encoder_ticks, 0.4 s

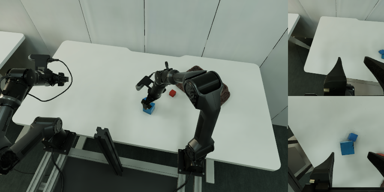R joints 34 103 -54 10 35 -34, 262 -87 99, 7 22 -97, 89 -46 -4, 99. L joints 7 36 -36 0 54 0, 187 328 285, 63 7 -78, 11 -99 0, 69. Camera -279 -140 915, 57 10 -82, 16 -99 -1
2431,3221,1429,2157,2443,1660,99,2130,2453,1640,2043,2667,2053,69

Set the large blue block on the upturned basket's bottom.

2443,3247,1412,2108,2455,1630,100,2130,2453,1640,2043,2667,2053,70
